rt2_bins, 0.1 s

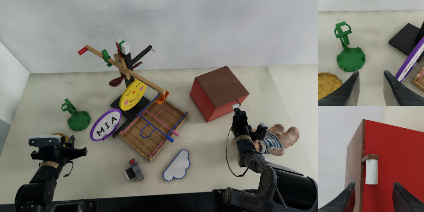R 331 -379 167, 94 -19 -29, -32 -12 -94, 40. L 226 296 270, 83 1 -56, 0 -100 -1, 24. Camera -3 4 895, 48 -5 -88, -7 -100 2

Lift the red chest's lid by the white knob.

0 135 127 127 128 128 129 151 128 128 128 128 128 128 194
